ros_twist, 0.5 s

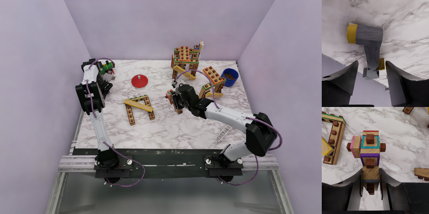R 322 -47 145, 71 35 -61, 48 -88 5, 31. L 429 444 30, -1 -1 -100, -55 -84 1, 59. Camera -161 69 939, 48 -3 -87, -1 -100 2

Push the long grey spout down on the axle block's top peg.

right_twist: {linear: {x: 0.000, y: 0.000, z: 0.000}, angular: {x: 0.00, y: 0.00, z: 0.00}}
right_gripper: {position: 0.000}
left_twist: {linear: {x: 0.000, y: 0.000, z: 0.000}, angular: {x: 0.00, y: 0.00, z: 0.00}}
left_gripper: {position: 0.060}
